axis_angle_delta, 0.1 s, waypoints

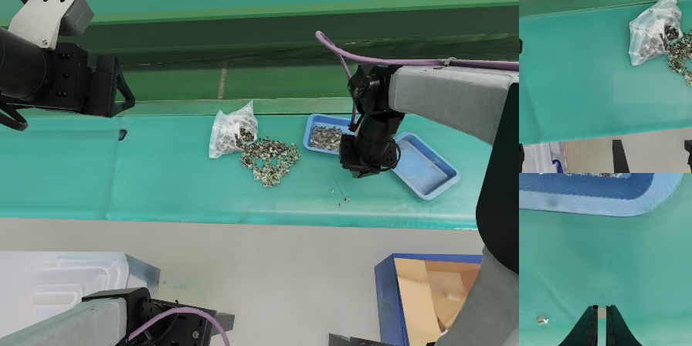R 354 -131 38, -6 -1 -100, -2 -100 1, 4. L 271 281 317, 48 3 -88, 1 -100 -2, 90. Camera 57 0 559, 46 14 -88, 16 -98 -8

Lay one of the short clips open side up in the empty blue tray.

right position: 3.1 -6.6 3.0; rotation: 0.05 -0.06 1.00 39.3; gripper: 0.1
